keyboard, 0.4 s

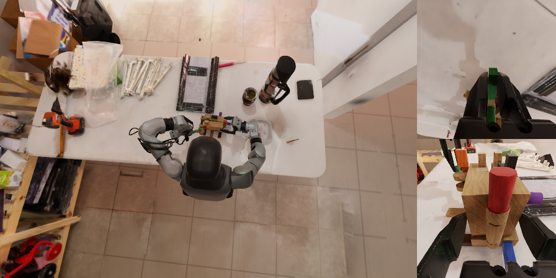R 77 967 300, -95 26 20, 20 -1 98, 66. L -115 963 245, 9 99 4, -34 -1 94, 11. Camera 1044, -1 98 21, 100 1 0

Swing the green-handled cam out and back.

R> x9 L> d18 r1 s25 k1 q27 l1 x11
